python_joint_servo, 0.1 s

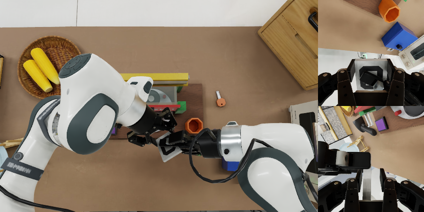R joints 10 -8 11 -129 71 120 6, 448 -3 255, -4 86 -50, -39 -48 -79, 34. L joints -19 13 -9 -92 -36 94 -46, 469 1 252, -40 -48 -78, 50 -83 25, 60. Camera 484 11 870, 13 1 -99, -1 -100 -1
right.servo_j([0.179, -0.144, 0.195, -2.245, 1.247, 2.093, 0.107])
right.gripper.move(0.034)
left.servo_j([-0.328, 0.233, -0.161, -1.606, -0.623, 1.635, -0.799])
left.gripper.move(0.060)

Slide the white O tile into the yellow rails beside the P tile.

right.servo_j([0.180, -0.134, 0.196, -2.234, 1.255, 2.092, 0.105])
left.gripper.move(0.020)
